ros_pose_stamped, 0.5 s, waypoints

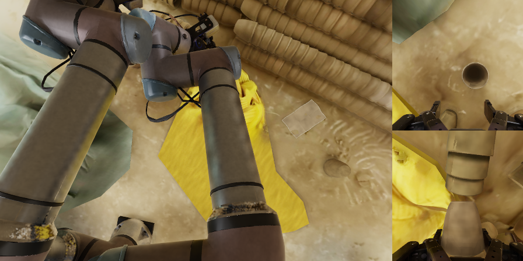R 682 -9 91, 16 -57 -81, 97 24 2, 65. L 658 254 143, -9 -10 -99, 89 44 -12, 73. Camera 425 -35 744, 2 9 -100, 17 -98 -9
right_pose: {position: {x: 0.6819, y: -0.0095, z: 0.0906}, orientation: {x: 0.588, y: 0.747, z: -0.182, w: 0.251}}
right_gripper: {position: 0.0652}
left_pose: {position: {x: 0.6578, y: 0.2535, z: 0.1435}, orientation: {x: -0.525, y: -0.849, z: 0.065, w: 0.014}}
left_gripper: {position: 0.0730}

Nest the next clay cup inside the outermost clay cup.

right_pose: {position: {x: 0.6693, y: 0.0113, z: 0.1382}, orientation: {x: 0.314, y: 0.851, z: -0.109, w: 0.407}}
left_pose: {position: {x: 0.6537, y: 0.1994, z: 0.1815}, orientation: {x: -0.519, y: -0.843, z: 0.136, w: 0.032}}
left_gripper: {position: 0.0733}
